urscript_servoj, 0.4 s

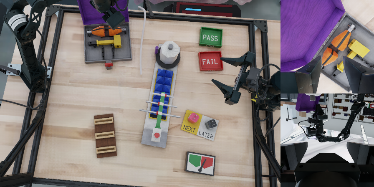R joints 0 1 0 4 19 -5, 56 -224 193, 32 95 3, -94 32 -8, 80. L joints 44 109 95 -72 -8 0, 276 203 140, 16 3 -99, -71 -69 -14, 33. Camera -258 27 964, 26 2 -97, 8 -100 0
servoj([0.0019, 0.0259, 0.0021, 0.0617, 0.3345, -0.0926]) # right
rq_move(0) # right
servoj([0.7614, 1.8970, 1.6618, -1.2529, -0.1412, -0.0056]) # left
rq_move(150) # left

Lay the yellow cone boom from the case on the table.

servoj([0.7409, 1.8901, 1.5789, -1.2213, -0.0941, 0.1913]) # left
rq_move(153) # left
